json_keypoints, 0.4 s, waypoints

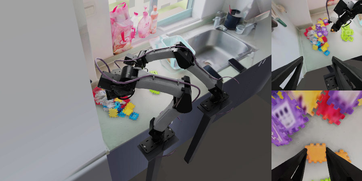R 435 84 14, 17 16 -97, 65 -76 -1, 47. L 219 328 297, 58 -18 -79, -30 -95 0, 72. Camera -376 655 1093, 52 -38 -76, -58 -81 1
{"right": {"points": [414.0, 64.9, 130.9, 413.2, 109.6, 14.6, 456.6, 58.8, 14.0]}, "left": {"points": [149.1, 349.7, 392.2, 204.9, 283.9, 296.9, 232.8, 371.6, 297.1]}}

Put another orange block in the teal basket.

{"right": {"points": [414.9, 65.3, 146.5, 428.3, 92.9, 29.9, 442.8, 75.8, 29.7]}, "left": {"points": [149.2, 349.3, 392.4, 205.1, 283.9, 296.9, 232.3, 371.4, 296.9]}}
